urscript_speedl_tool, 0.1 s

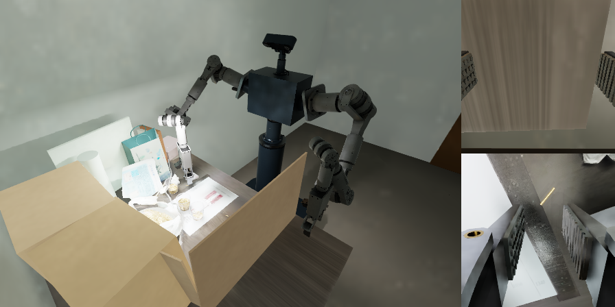R -211 739 851, 1 100 0, -43 0 90, 29. L 306 701 537, 5 100 0, 67 -4 74, 81. Camera 779, 0 56 83, 100 0 0

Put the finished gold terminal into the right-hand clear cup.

speedl(in_tool([-0.005, 0.001, -0.039, 0.04, -0.01, -1.36]), a=5) # right
rq_move(160) # right
speedl(in_tool([0.000, 0.000, 0.000, 0.00, 0.00, 0.00]), a=5) # left
rq_move(0) # left
